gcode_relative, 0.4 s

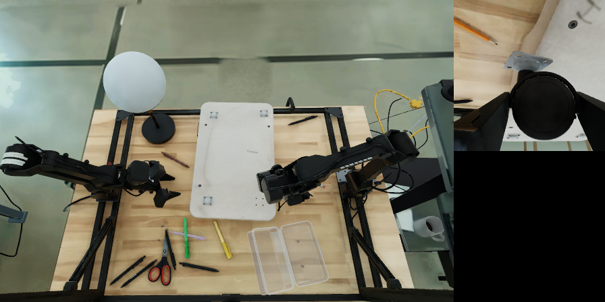R 18 -168 163, 47 16 -87, -24 97 5, 49. L 21 214 32, 10 -78 -62, 86 38 -35, 80. Camera -315 0 1023, 44 1 -90, -1 -100 -1

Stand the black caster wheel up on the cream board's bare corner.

T1 G91 G1 X-42.4 Y33.8 Z8.7 A-0.4 B-11.0 C3.3 S30.1
